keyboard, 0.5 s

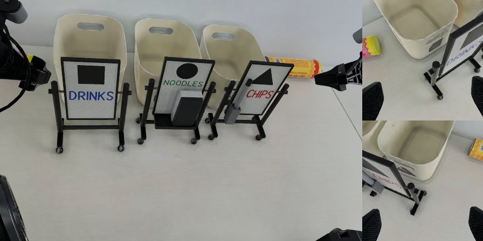R 452 426 547, -37 76 54, 84 2 54, 90. L -197 438 434, 25 75 61, 93 -1 -36, 87. Camera 726, 17 76 62, 98 -21 0

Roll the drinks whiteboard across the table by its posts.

L> a1 r1 z3
